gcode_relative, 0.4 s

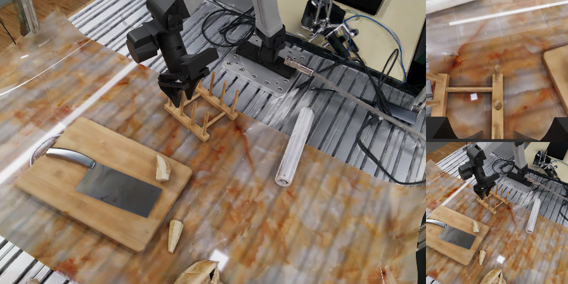R 356 -95 77, 13 56 -82, 97 -23 0, 40. Camera 935 235 800, -56 -21 -80, -50 85 13

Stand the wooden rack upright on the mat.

G91 G1 X0.4 Y0.1 Z0.1 A0.1 B-0.1 C-0.2 S37.8
